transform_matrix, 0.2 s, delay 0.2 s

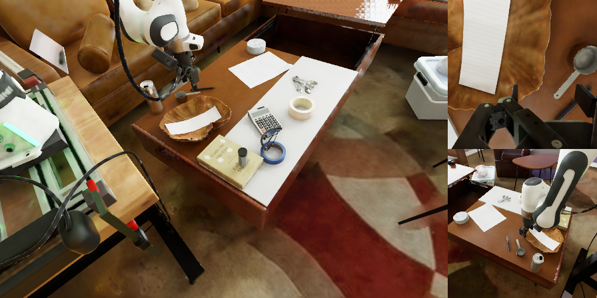R 526 153 119, -1 -1 -100, 3 100 -1, 73. Camera 149 -591 699, 35 51 -79, 76 -65 -9
matrix: -1.000 0.027 -0.012 0.526 0.027 1.000 -0.011 0.153 0.011 -0.011 -1.000 0.119; gripper: 0.073

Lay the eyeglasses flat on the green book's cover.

matrix: -0.999 -0.038 -0.005 0.539 -0.038 0.999 -0.001 0.101 0.005 -0.001 -1.000 0.116; gripper: 0.074
